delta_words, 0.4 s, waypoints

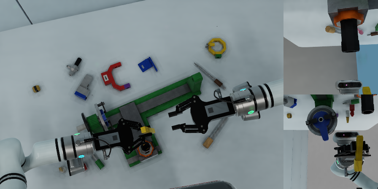R 79 808 165, -96 13 -23, 23 0 -97, 25. L 13 885 152, 96 15 23, -23 -2 97, 12. Camera 1063, 0 96 27, 100 0 0

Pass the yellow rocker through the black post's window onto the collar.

R down 1 away 1 tipright 1 close 1 L right 4 up 2 near 2 tipright 1 close 12
